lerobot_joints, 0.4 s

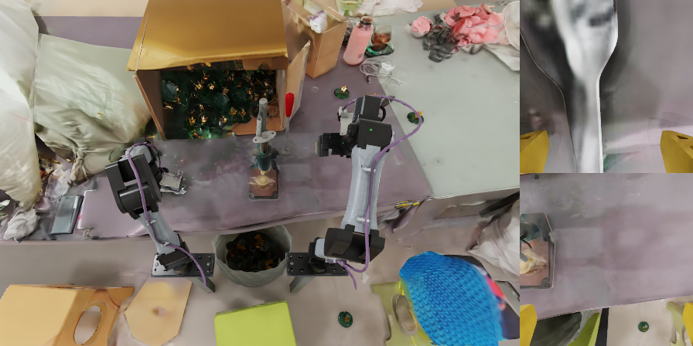R joints -13 78 97 -82 -7 -10, 280 -272 311, 46 2 -89, -1 -100 -3, 93. L joints 22 109 65 -50 -2 115, 284 352 20, -7 1 -100, -100 4 7, 69. Camera -192 -19 1002, 49 -2 -87, -1 -100 1
{"right_j1.pos": -12.6, "right_j2.pos": 77.8, "right_j3.pos": 96.7, "right_j4.pos": -82.4, "right_j5.pos": -6.9, "right_j6.pos": -10.1, "right_grip.pos": 100, "left_j1.pos": 22.3, "left_j2.pos": 108.5, "left_j3.pos": 65.5, "left_j4.pos": -50.4, "left_j5.pos": -2.0, "left_j6.pos": 114.7, "left_grip.pos": 74}

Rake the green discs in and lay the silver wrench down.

{"right_j1.pos": -12.6, "right_j2.pos": 77.8, "right_j3.pos": 96.7, "right_j4.pos": -82.4, "right_j5.pos": -6.9, "right_j6.pos": -10.1, "right_grip.pos": 100, "left_j1.pos": 21.6, "left_j2.pos": 109.2, "left_j3.pos": 63.8, "left_j4.pos": -44.6, "left_j5.pos": -0.3, "left_j6.pos": 113.4, "left_grip.pos": 75}
